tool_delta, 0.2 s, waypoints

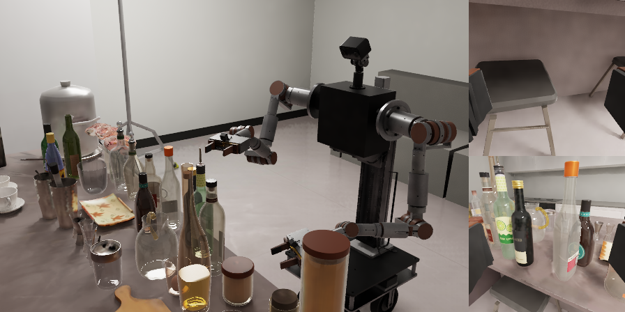R -69 613 1741, -48 -1 -88, -88 0 48, 72. L 156 904 1447, -93 22 -29, -32 -11 94, 72. Base. Camera 842, 0 34 94, 100 0 0

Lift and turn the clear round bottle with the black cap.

R500500499500500501500 L579563517480518503500 B500500500
